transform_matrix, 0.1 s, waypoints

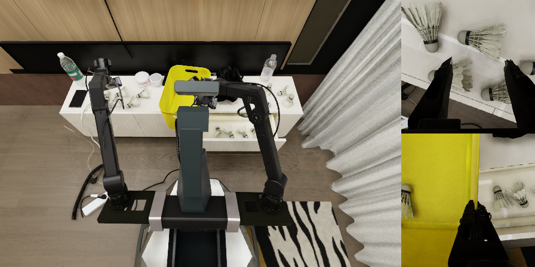R 399 -42 184, 57 -3 -82, -14 -99 -6, 3. L 551 481 120, 49 21 -84, 38 -92 0, 54. Camera -198 -29 950, 48 1 -88, 2 -100 0
right matrix: 0.808 -0.138 0.572 0.399 -0.147 -0.989 -0.032 -0.042 0.570 -0.058 -0.819 0.184; gripper: 0.003
left matrix: 0.781 0.384 0.493 0.551 0.322 -0.923 0.210 0.481 0.535 -0.005 -0.845 0.120; gripper: 0.054

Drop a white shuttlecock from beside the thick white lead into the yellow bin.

right matrix: 0.812 -0.126 0.570 0.399 -0.140 -0.990 -0.019 -0.042 0.567 -0.064 -0.821 0.183; gripper: 0.000
left matrix: 0.780 0.378 0.499 0.552 0.315 -0.926 0.209 0.502 0.541 -0.006 -0.841 0.111
